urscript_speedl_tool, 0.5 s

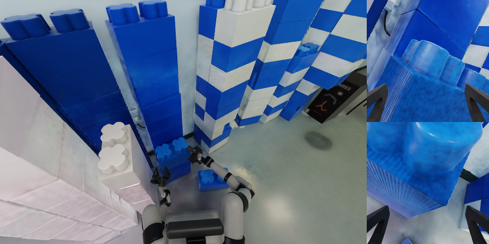R 35 1093 619, -50 64 59, 58 -27 77, 90. L -209 1096 490, -8 -42 90, 89 -44 -13, 90. Camera 1546, -2 75 67, 100 3 0

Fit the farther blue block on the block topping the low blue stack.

speedl(in_tool([-0.003, 0.004, -0.015, 0.00, 0.00, 0.00]), a=5) # right
rq_move(1) # right
speedl(in_tool([0.004, 0.004, -0.015, 0.00, 0.00, 0.00]), a=5) # left
rq_move(2) # left
